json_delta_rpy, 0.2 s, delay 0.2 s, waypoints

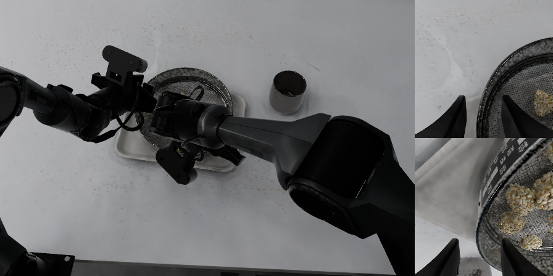R 295 3 61, 43 -30 -85, 66 75 6, 31. L 405 165 68, 78 -30 -55, -38 -93 -4, 30. Camera -97 -5 726, 50 4 -87, 9 -100 0

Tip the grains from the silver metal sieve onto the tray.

{"right": {"position": {"x": 1.5, "y": 1.2, "z": -15.0}, "rotation": {"roll": 0.1, "pitch": -0.3, "yaw": -0.5}, "grip": 0.00}, "left": {"position": {"x": -1.2, "y": 2.0, "z": -13.0}, "rotation": {"roll": 0.5, "pitch": 0.1, "yaw": 0.0}, "grip": 0.00}}
